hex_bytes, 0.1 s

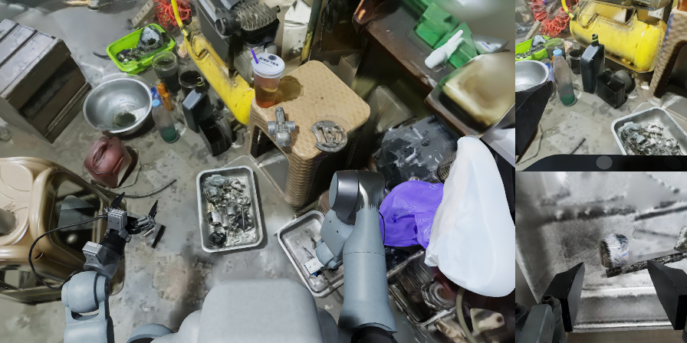R 285 1404 275, 15 98 9, -48 0 88, 52. L -335 953 377, 22 27 94, 97 0 -23, 101. Camera 1474, 1 90 43, 100 -1 0

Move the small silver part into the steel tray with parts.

80380A8378008008007D2800800800800800800000
